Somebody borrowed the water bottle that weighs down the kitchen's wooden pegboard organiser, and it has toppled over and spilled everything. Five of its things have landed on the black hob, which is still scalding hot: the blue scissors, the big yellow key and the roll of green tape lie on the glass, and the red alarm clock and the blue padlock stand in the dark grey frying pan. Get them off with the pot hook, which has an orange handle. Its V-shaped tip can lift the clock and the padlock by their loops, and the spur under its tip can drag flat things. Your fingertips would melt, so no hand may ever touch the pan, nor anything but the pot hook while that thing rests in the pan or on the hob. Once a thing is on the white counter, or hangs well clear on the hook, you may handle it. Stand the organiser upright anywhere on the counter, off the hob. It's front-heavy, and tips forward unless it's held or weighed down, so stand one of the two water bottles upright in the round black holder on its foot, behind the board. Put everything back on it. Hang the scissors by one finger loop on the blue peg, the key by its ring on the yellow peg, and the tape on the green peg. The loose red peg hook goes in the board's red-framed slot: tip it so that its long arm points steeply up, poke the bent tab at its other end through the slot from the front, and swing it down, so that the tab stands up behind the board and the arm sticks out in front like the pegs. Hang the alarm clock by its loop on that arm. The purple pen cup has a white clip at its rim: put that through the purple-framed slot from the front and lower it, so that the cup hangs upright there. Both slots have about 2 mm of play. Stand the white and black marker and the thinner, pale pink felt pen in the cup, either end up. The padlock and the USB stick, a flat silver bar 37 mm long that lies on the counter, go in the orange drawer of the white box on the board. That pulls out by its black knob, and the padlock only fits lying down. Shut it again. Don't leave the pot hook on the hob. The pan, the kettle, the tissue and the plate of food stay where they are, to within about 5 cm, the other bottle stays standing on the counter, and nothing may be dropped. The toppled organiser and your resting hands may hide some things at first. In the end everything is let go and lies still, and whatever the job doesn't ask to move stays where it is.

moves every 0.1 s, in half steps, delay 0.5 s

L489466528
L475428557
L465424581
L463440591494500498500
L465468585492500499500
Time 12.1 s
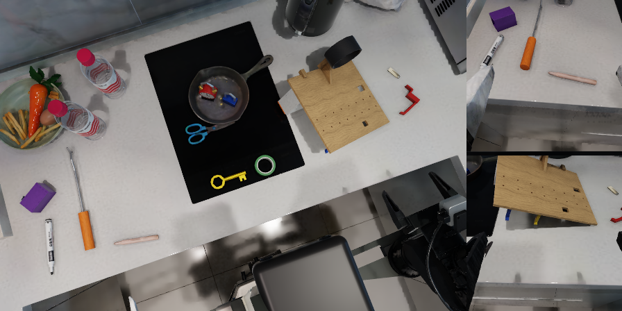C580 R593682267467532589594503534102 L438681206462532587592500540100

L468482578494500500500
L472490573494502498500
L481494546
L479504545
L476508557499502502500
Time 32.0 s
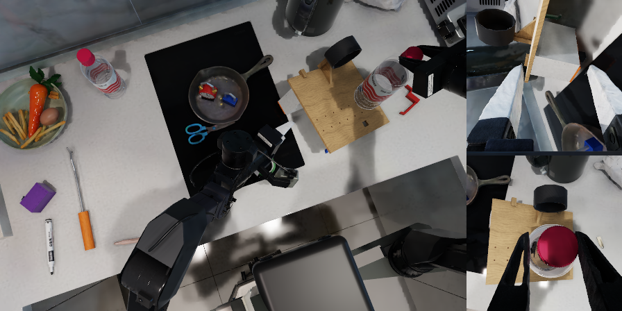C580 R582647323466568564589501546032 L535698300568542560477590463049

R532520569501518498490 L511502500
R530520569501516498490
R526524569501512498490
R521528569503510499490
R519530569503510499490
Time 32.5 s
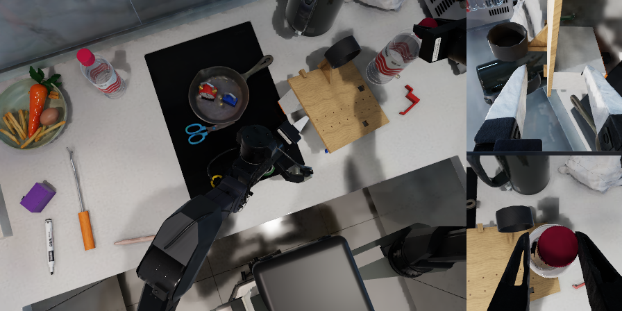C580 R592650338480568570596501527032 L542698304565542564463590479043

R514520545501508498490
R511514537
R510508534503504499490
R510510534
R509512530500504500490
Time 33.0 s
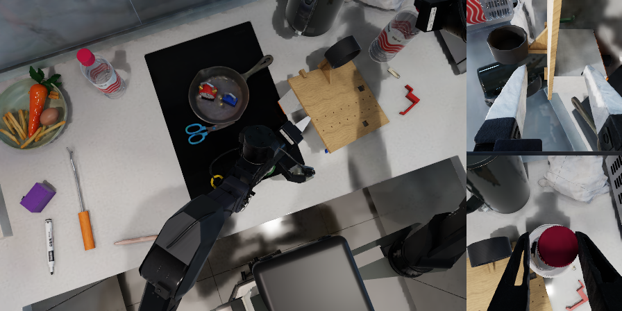C580 R597656354488568572599501516032 L543698304565542564462590479043

R510508524
R509504519501504498490
R507502516
R507502514
R505502513
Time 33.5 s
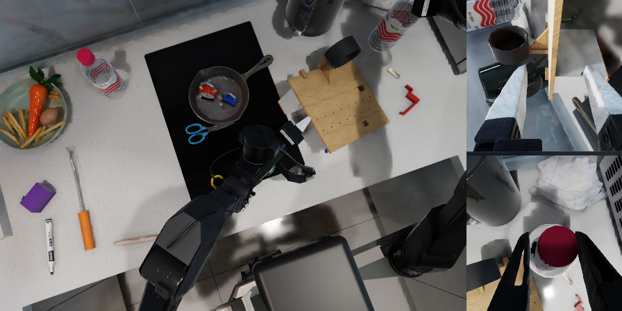C580 R599661363490569572599500513032 L543698304565541564462590480043

R507504514503504499490
R507500509
R507498505
R504496502
R504496502
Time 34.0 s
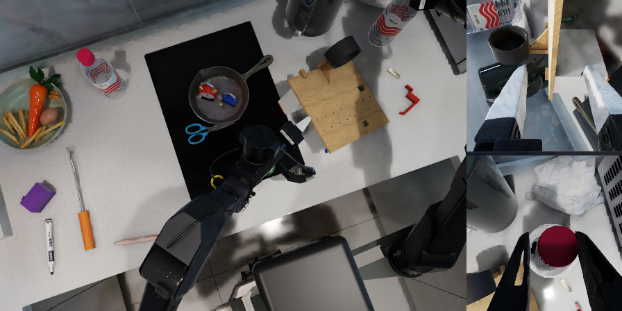C580 R599663367491569572599500512032 L543698304565541564462590480043

R506496502
R506496502
R504496502
R502496501
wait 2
L515514515
L528524527
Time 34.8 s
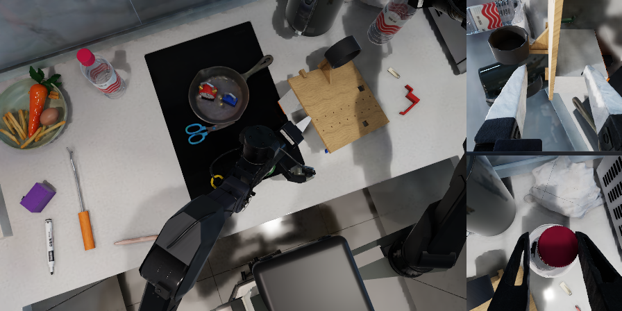C580 R600664368492568573599500510032 L543698304565541564462590480043

L528528522
L525530517
L523522518
L520516519
L513514510
L510512508
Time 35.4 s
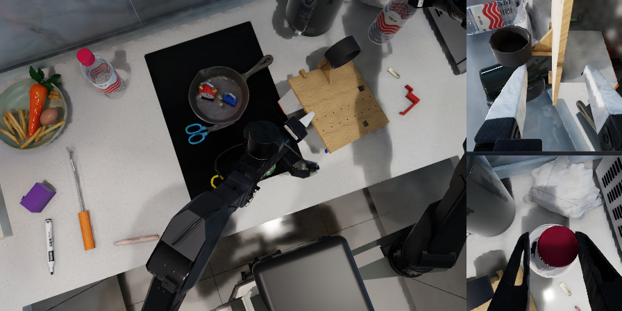C580 R600664368493568573599500510032 L546699308565540565463591480043

L510510508
L511510511
L511512509
L511512509
L510512506
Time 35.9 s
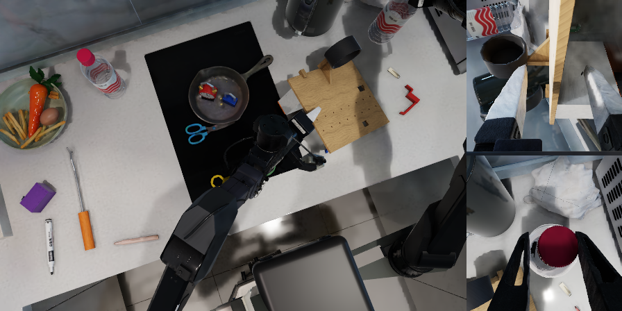C580 R600663368493568573599500510032 L551703311565541564462591480043

L507508505497500501460
L502506501497500501460
L500502500498500499472
L500502500498500499492
L500502500498500499495
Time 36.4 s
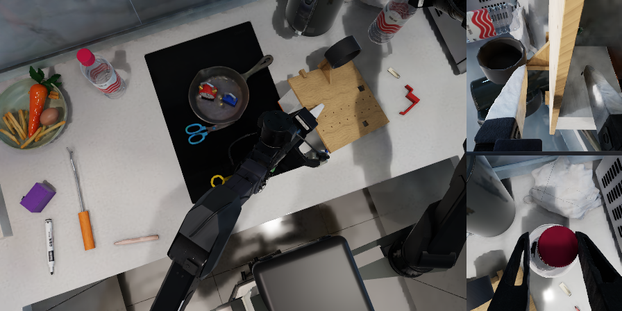C580 R600663368493568573599500510032 L553704314565541564462591480043

L500502500500500500495
L500502500500500500495
hold
hold
hold
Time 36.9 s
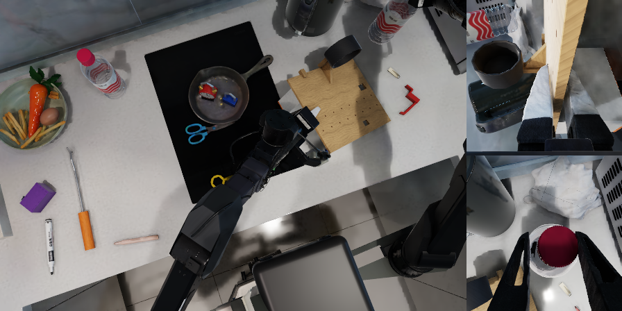C580 R600663368493568573599500510032 L553705314564542564461590480006

hold
L501486498495498496495
L502468494492496492495
L505462489487494484495
L510458487486490477495
L512456487487490473495
L514456486487490473495
L514460486487490473495
L512462487487490473495
L511464489487490473495
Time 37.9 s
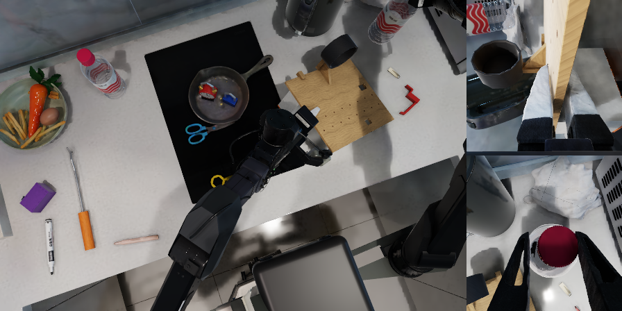C580 R600663368493568573599500510032 L553704313564544564469590470006

L510464491487490473495
L509466493487490473495
L509468493489488474495
L509468495489488474495
L510470496487490473495
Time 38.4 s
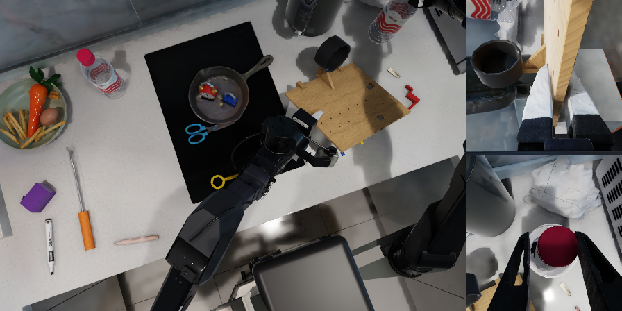C580 R600663368493568573599500510032 L554701310565541564492587452006

L510472496487490473495
L510472498490488472495
L506474500490488472495
L508474501489490474495
L505474504489488474495
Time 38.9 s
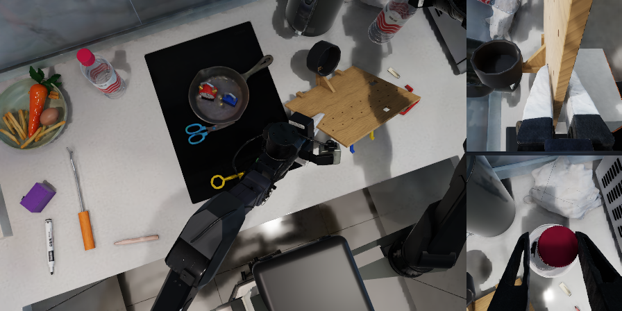C580 R600663368493568573599500510032 L555700308565538565517577438006

L506474507489488474495
L506472507490488472495
L505470509490488472495
L504470510489488474495
L504470512489488474495
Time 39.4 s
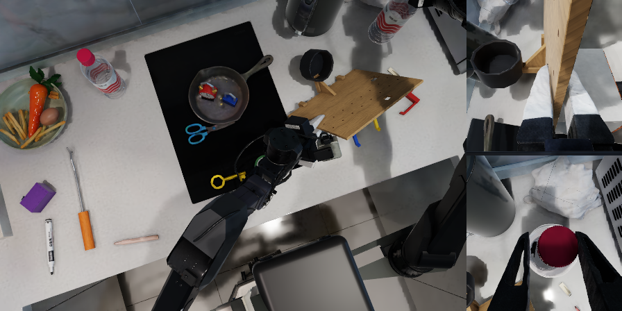C580 R600663368493568573599500510032 L556701307565536567539560430006

R476504512500494500490 L503472514487488473495
R451508523500490500490 L503474514487488473495
R430512523499486502490 L499476517489490474495
R421516513497484501490 L499478519490490476495
R441512506498488499490 L498478516496492483495
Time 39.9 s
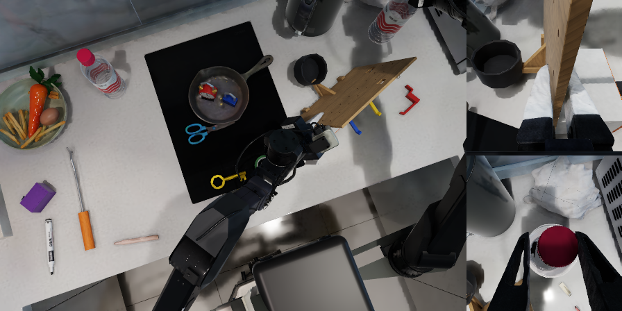C580 R600663368493568573599500510032 L556701309564533570559538428006

R446508489500488500490 L495482517495492485495
R441506471500486500490 L493486521491490481495
R448506470498488499490 L496488520494492482495
R444502464500486500490 L496496516498494488495
R441502459500484500490 L495502511499496493495
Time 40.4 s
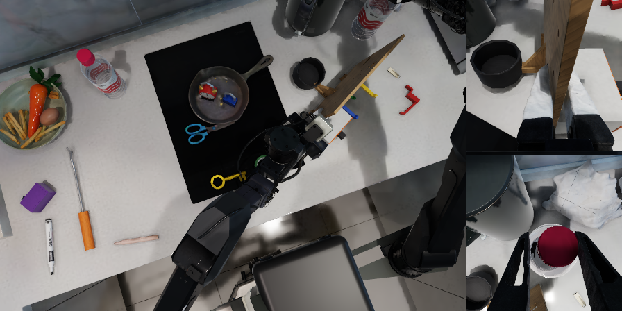C580 R587665372486568572598501518032 L556701311563531571571514431006

R448504457500486500490 L496504509
R447502456500486500490 L495500507
R446504452501486498490 L496496505
R452504459500488500490 L496494505
R458506461500488500490 L496494505
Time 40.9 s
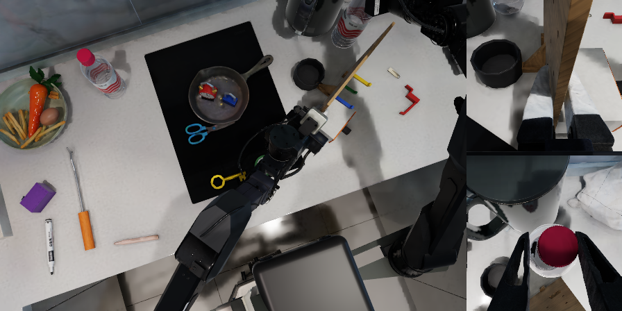C580 R575666366479568570596500528032 L556702314562528573576501435006

R462506465500490500490 L496494505
R466506467500490500490 L496494505
R476504479500492500490 L496494505
R481504483500494500490 L496494505
R483506484500494500490 L497496503
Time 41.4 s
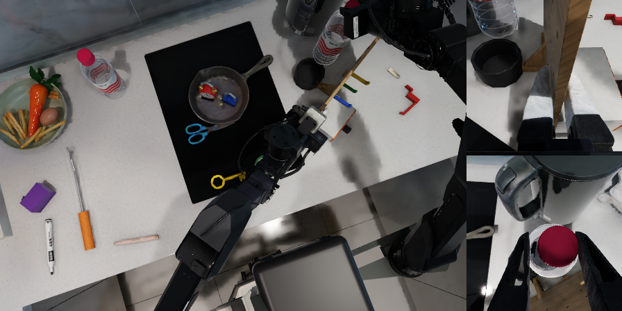C580 R562666356472568567592500538032 L556702314562528573576500435006

R481506483500494500490
R484504487
R486502488500496500490
R486502488500494500490
R487504488
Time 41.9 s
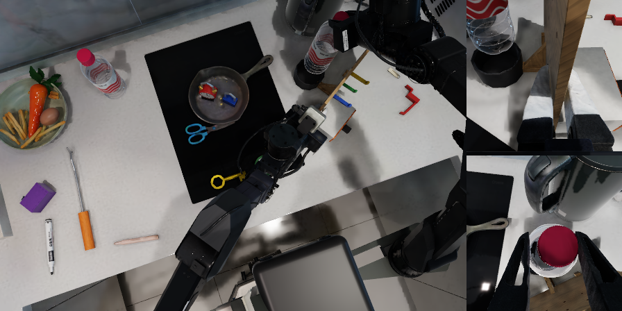C580 R557667350468568566590500543032 L556702315563528573576500435006

R489504489
R492504492
R494502498
hold
hold
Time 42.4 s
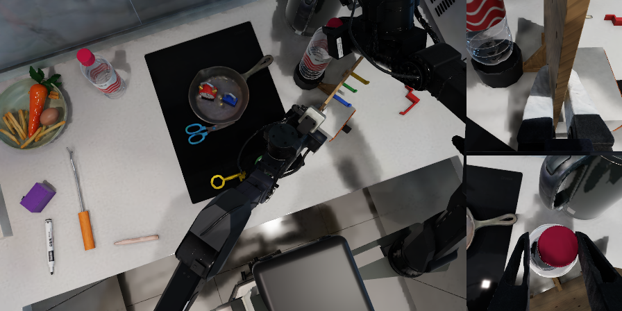C580 R554667347466568565589500546032 L556702315563528573576500435006

R500508500
R504512502 L500502500
R506514500
R504516500
R502516501
R501516498
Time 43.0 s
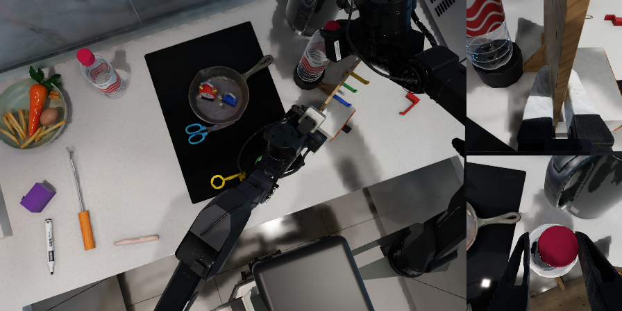C580 R553668346465568564588500547032 L556702315563528573576500435006

R500518500
R500520500
R500518500
R501520498
R500520500
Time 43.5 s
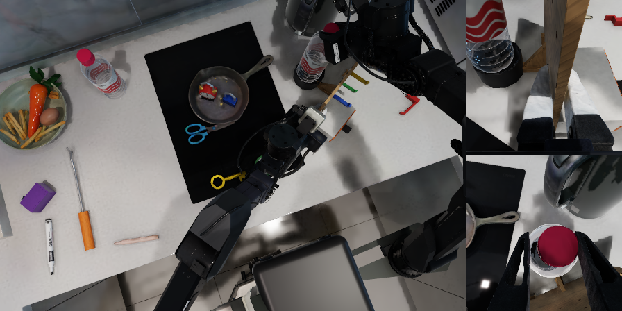C580 R553670346465568565588500547032 L556702315563527573576500435006

R502520501
R502520501
R502522501
R500520500
R501520498
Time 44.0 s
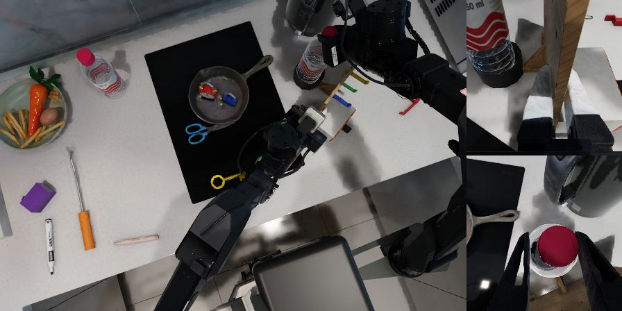C580 R553673346465568565588500547032 L556702315563527573576500435006

R501520498
R500518500
R500520500
R501524498
R503528499
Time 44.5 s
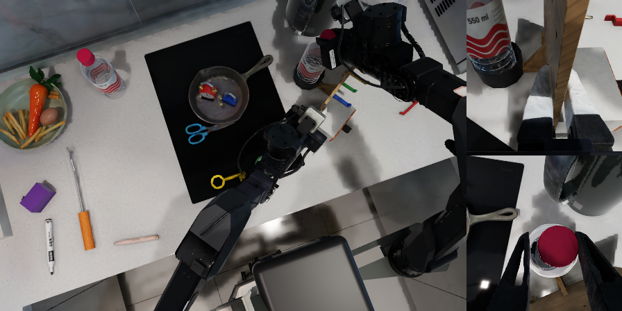C580 R553677346465568565588500547032 L556702315563527573576500435006

R503526497
R504526495494500498490
R504526495495500496490
R504526495493500495490
R504526495493500497490
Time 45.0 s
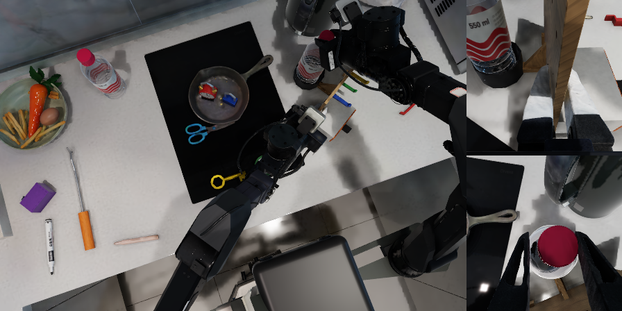C580 R552678346464566566588500547032 L556702315563527573576500435006

R504526495493500497490
R504520495494500498490
R503516497
R503512497
R501512498
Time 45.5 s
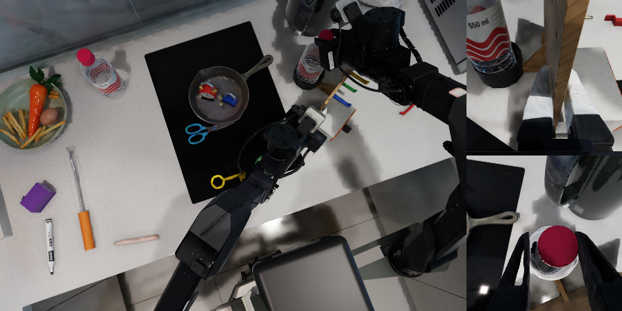C580 R552678346464565567588500548032 L556702315563527573576500435006

R501510498
R501510498
R500500500500500500490
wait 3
R500500500500500500526 L500500500500500500531
R500500500500500500526 L500500500500500500531
R500500500500500500522 L501500498500500500522
R500490500502500501505 L503500497500502500505
R500488500 L505498498
R497492501 L503498497
R498494499
R498496499
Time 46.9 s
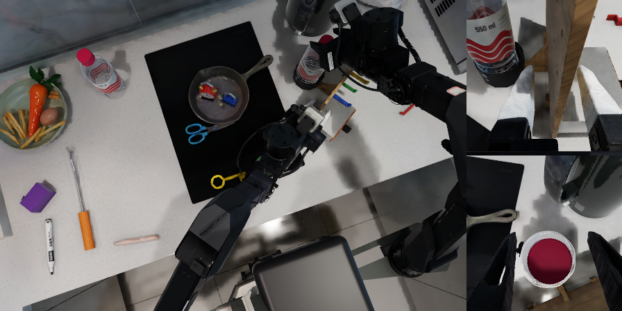C580 R552679346464566566588501548055 L555702315562527573576500435033

hold
hold
hold
hold
hold
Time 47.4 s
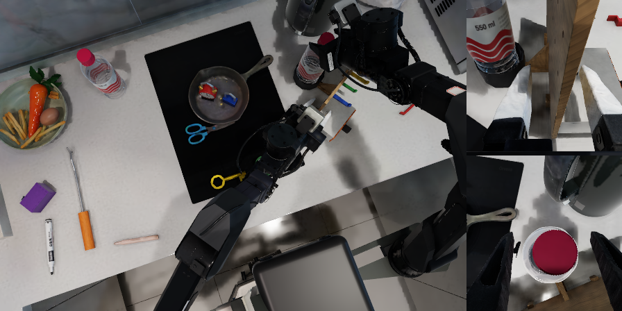C580 R553679346464567565588500547058 L555702315562527574577500436036

R506472490 L484490481
R514446477 L467478460
R509444482 L470476464
R513446475 L461470469500498500500
R520450463500498500500 L449476462497498501500
R517464468 L456484469
R521470459500494500500 L447490482496500505500
R527482444498492499500 L433498483492500508500
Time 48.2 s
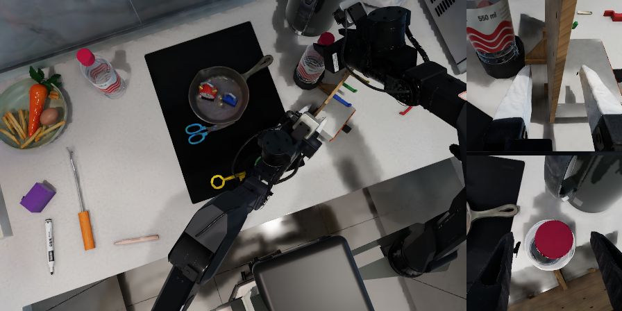C580 R554674343464567565588500547058 L552701311562528573576500435036

R535488436494492498500 L420504484487498510500
R523488460 L447498491493498506500
R523498460499496497495 L447496491493498506506
R526510448497492497495 L437504485491498507506
R532516438496490498500 L423510481489498511500
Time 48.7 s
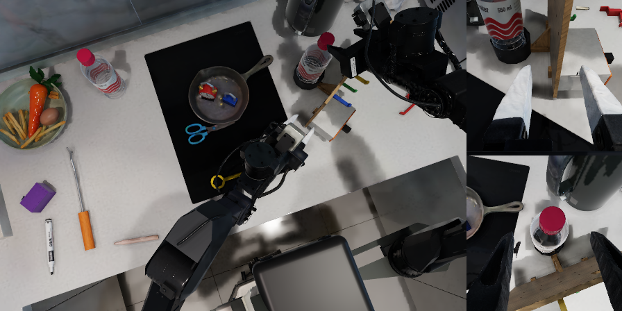C580 R558664335463566565587500550058 L542697303562531572576499435036

R523506460 L444500490495498507500
R524518462497496497500 L446500489493498506500
R525532456497490497500 L437504485490500509500
R531544446494488498500 L423508483487498510500
R523528464496494498500 L445498492493496506500
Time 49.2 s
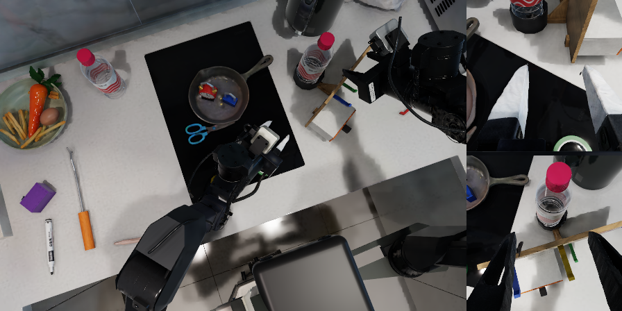C580 R564663323460569560583500556054 L527698300559541570577499436041

R522532468497496497493 L446500489493498506505
R520544463499490497493 L438504483492500508505
R525556454494490498500 L421508481489498511500
R519538471496496498500 L446500489493498506500
R518542477496496498500 L448500489493498506500
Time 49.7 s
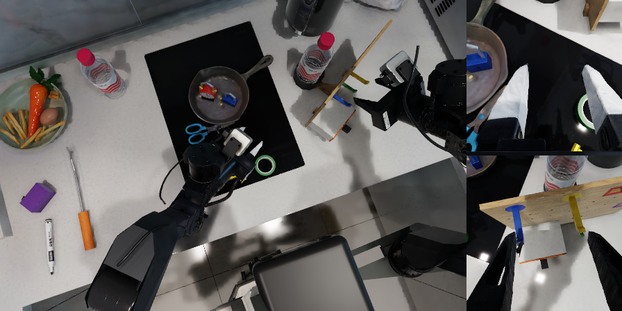C580 R570669311456571555578500562054 L512699297556549567577499437041

R516552476498490499500 L435506484490500509500
R521568470494492498500 L421508481487498510500
R515548480494496498500 L446500491493496506500
R510550487494496498495 L448500489493498506505
R507560494498494499495 L438506483491500507505
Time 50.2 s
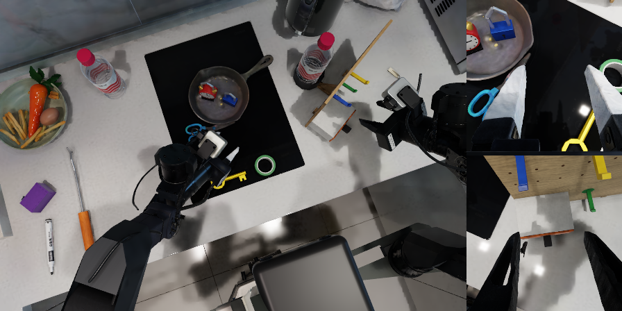C580 R575679304454573551574499568047 L498700293553557563577499437045

R508576490494494498500 L421508482490496509500
R506556490492496499500 L446502491493496506500
R504554495494496500500 L448502489493498506500
R504564502498494499500 L439504486492500510500
R505580498494494498500 L422502485489496511500
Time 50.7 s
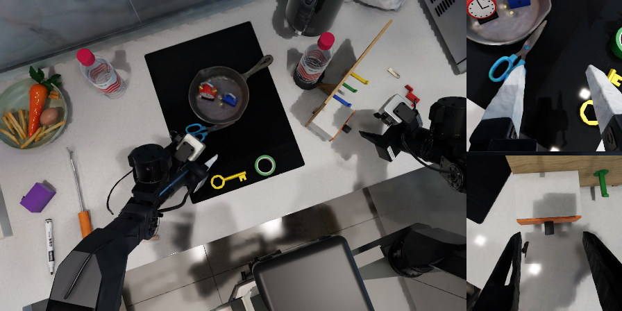C580 R578690300452573548569498573044 L485701289549565558577498436049

R503556493494496500500 L447498493493498506500
R500524494 L447498493494498504506
R501504498 L436504487491498507506
L422506485489496511500
L449502492495498507500
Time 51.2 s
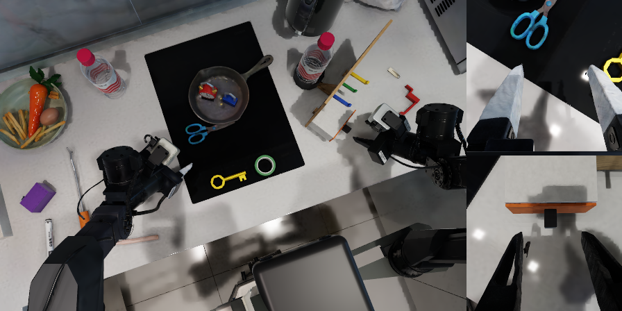C580 R579705300451575544565498576043 L469703284544573552578498437050

L447502491493498506500
L437504485491498507500
L422504485490496509500
L448504489493498506500
L447506491493498506505
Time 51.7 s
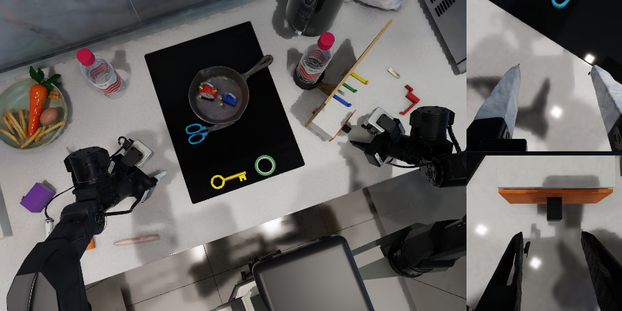C580 R579710299450576542564500577043 L455704281539579547578498438055

L437508485491500507505
L423510483488496508500
L448508489491496505500
L448508489491498505500
L437508485490500509500
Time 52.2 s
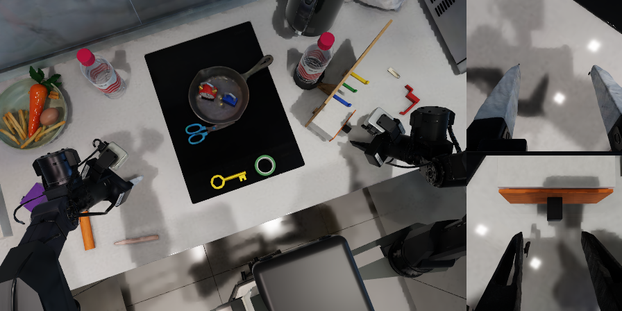C580 R579710299450576542564500577043 L441704278534584542579499438056

L420508484487496510500
L446508489491496505500
L446510489493498506506
L436510482490500509506
L421510482487496510500
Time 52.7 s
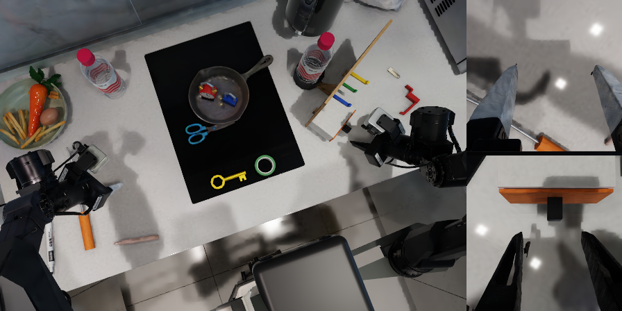C580 R579710299450576542564500577043 L428705274530589536578499438059

L446508489491498505500
L449510488491498505500
L438510483488498508500
L425510482490498509500
L447510487493498506500
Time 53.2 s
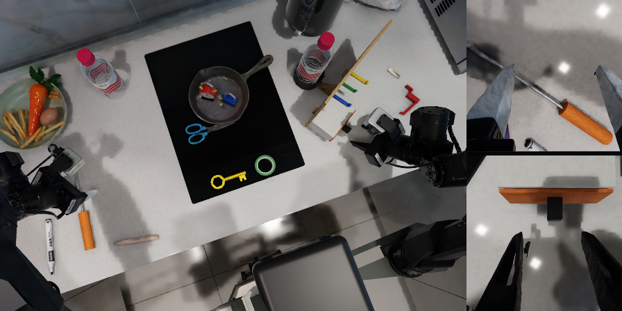C580 R579710299450576542564500577043 L412706271524593529579499439065

L455510488491498505505
L459508490491500505505
L462508493494498504500
L468510489495498502500
L473508491495500502500
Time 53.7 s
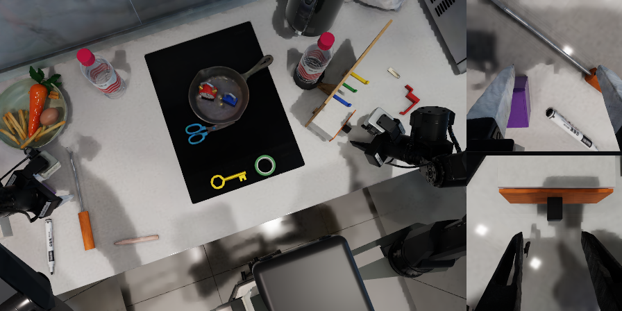C580 R579710299450576542564500577043 L398707267518596522579499439065

L477506493
L481506494497500503500
L481506494
L483504495497500503500
L481506494
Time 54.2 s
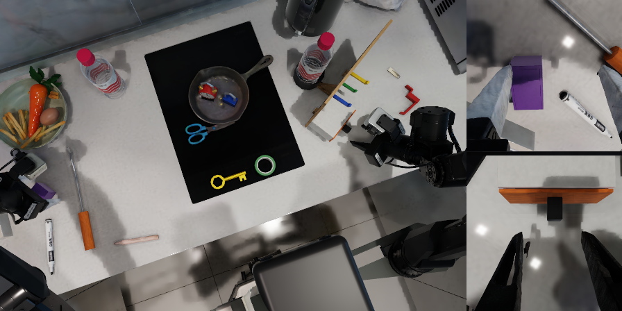C580 R579710299450576542564500577043 L390708265515597518580499440069

L487506495
L493504497
L497504497
hold
hold
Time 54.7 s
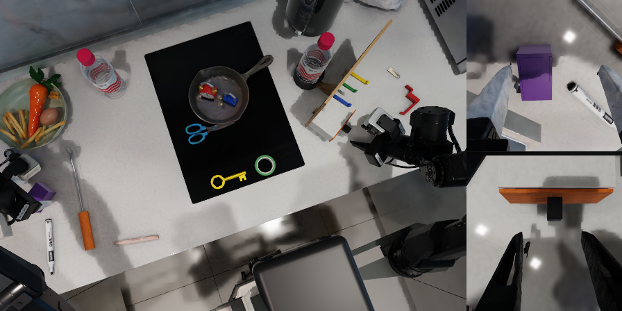C580 R579710299450576542564500577043 L386708264513598516580499439069

R485518511 L488526504497498501500
R469536522 L479552509
R464538520 L481564509
R468526515 L484562507498496499500
R481510509498500499460 L492548503
R491502507502500501460 L501540503
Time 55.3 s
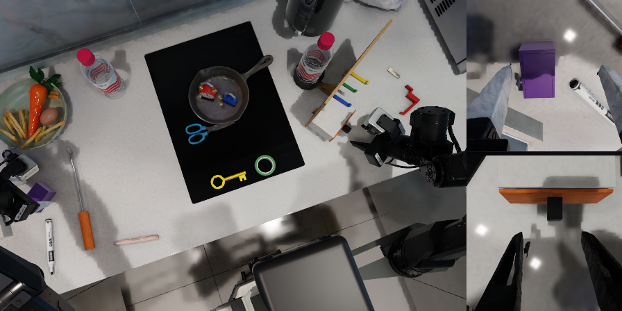C580 R579710300450575543564499577043 L385709264513598515580499440069

R497500503500500500473 L504522500498500499460
R498498504500500500487 L503508499498500499460
R498498504500500500487 L503504499500500500460
R498498504502500501487 L502504501500500500462
R498498504 L503504499498500499462
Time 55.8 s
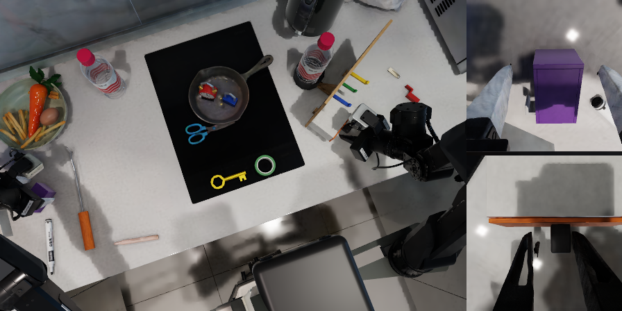C580 R574717303451576541564500577021 L381721266511598516581500441069

L502504501498500499462
L503506499
L503506499
hold
hold
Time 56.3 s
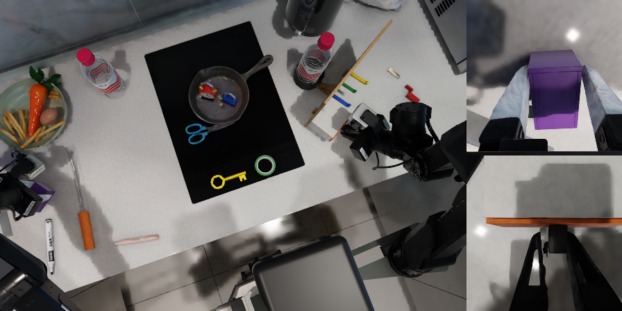C580 R574716303451576541564500577014 L381722266511598516581500441039

R516500487
R533500472
R540500467
R537500468
R530500474
R518500482
R515500485
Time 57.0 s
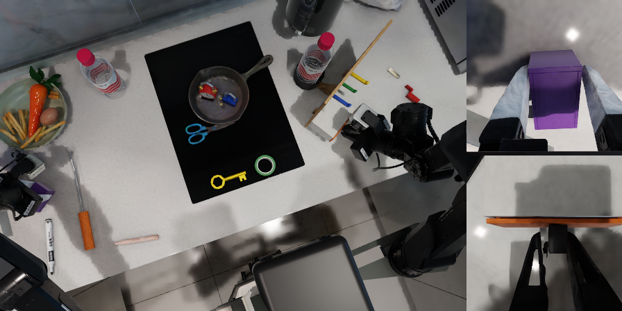C580 R575716302450576542564500577014 L381722266511598515581500441039

R517500485
R517500485
R515500485
R515500485
R514500486
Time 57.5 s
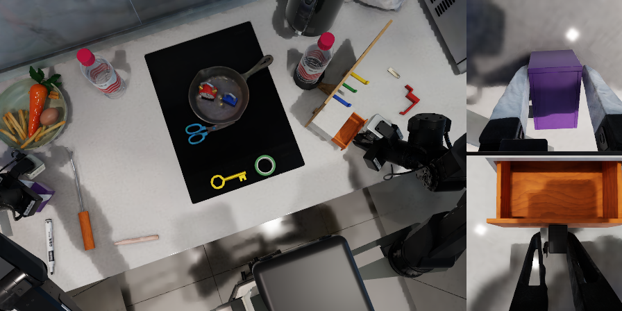C580 R581716297450576542564500577014 L381722266511598515581500441039

R513500488
R508500490
R505500493
R502500494
R502500494
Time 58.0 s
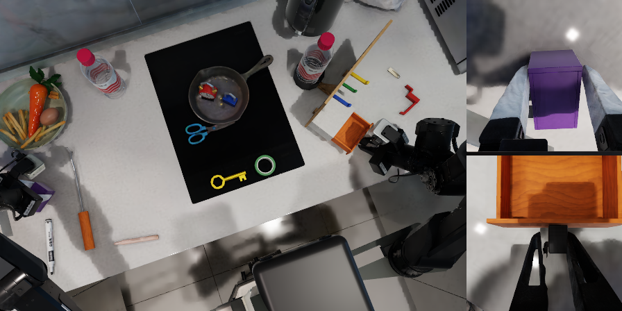C580 R584716295450576542564500577014 L381722266511598515581500441039

R502500496
R502500496
hold
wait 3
R501502498498500499521 L509474493
R501502498498500499521 L517446485
